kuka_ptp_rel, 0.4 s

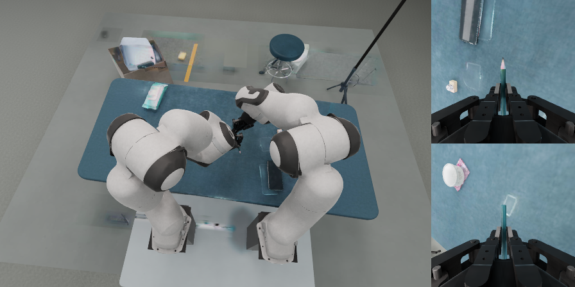R joints 43 7 -26 -137 48 133 -81, 440 -26 137, -14 47 -87, 25 -83 -49, 7. L joints -49 -5 9 -155 -74 164 148, 356 -36 138, 14 -48 -87, -25 83 -50, 7. Camera -185 33 1168, 46 3 -89, 8 -100 1

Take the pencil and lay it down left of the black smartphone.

R: PTP_REL {A1 -0.16, A2 0.30, A3 -0.06, A4 0.33, A5 0.12, A6 -0.60, A7 -0.14}
R: GRIP(0.2)
L: PTP_REL {A1 0.04, A2 0.14, A3 0.06, A4 0.11, A5 -0.09, A6 -0.09, A7 0.26}
L: GRIP(40.4)
